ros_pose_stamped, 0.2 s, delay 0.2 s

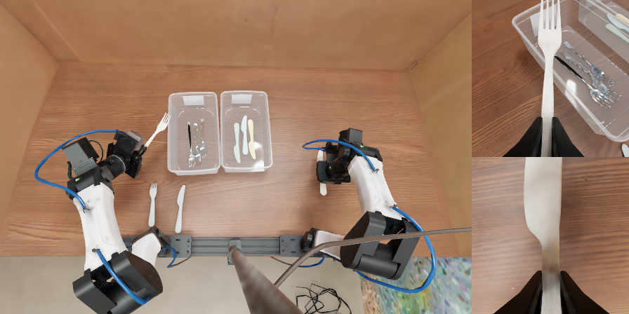R 227 -305 88, 1 0 -100, -6 -100 0, 16. L 290 299 185, 69 -37 -62, -53 -85 -7, 9. Camera 26 37 899, 32 -4 -95, 0 -100 4
right_pose: {position: {x: 0.2274, y: -0.3054, z: 0.0885}, orientation: {x: 1.000, y: -0.029, z: 0.004, w: 0.001}}
right_gripper: {position: 0.0161}
left_pose: {position: {x: 0.2904, y: 0.2989, z: 0.1850}, orientation: {x: 0.862, y: -0.264, z: 0.425, w: 0.087}}
left_gripper: {position: 0.0089}

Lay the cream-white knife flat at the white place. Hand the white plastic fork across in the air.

right_pose: {position: {x: 0.1870, y: -0.3032, z: 0.0788}, orientation: {x: 1.000, y: -0.018, z: -0.005, w: -0.003}}
right_gripper: {position: 0.0000}
left_pose: {position: {x: 0.2611, y: 0.2369, z: 0.1676}, orientation: {x: 0.860, y: -0.279, z: 0.404, w: 0.139}}
left_gripper: {position: 0.0000}
